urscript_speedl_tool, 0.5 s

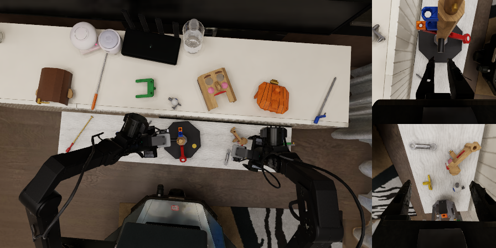R 230 874 -62, -22 97 3, 20 2 98, 92. L -87 840 -18, 58 81 6, 9 1 -100, 22. Camera 870, -1 100 5, 100 1 0

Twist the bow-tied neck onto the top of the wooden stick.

speedl(in_tool([-0.104, 0.026, -0.054, 0.09, 0.11, -0.31]), a=5) # right
rq_move(10) # right
speedl(in_tool([0.000, 0.000, 0.000, 0.00, 0.00, 0.00]), a=5) # left
rq_move(197) # left
